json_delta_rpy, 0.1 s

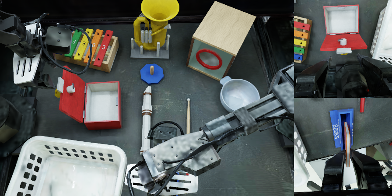R -217 -19 117, -5 -13 -99, -15 -98 14, 7. L 52 253 219, 2 -27 -96, -100 -4 -1, 55. Camera -296 21 770, 45 -1 -89, -2 -100 -1

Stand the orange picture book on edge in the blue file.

{"right": {"position": {"x": 0.3, "y": -0.1, "z": -2.3}, "grip": 0.00}, "left": {"grip": 0.93}}
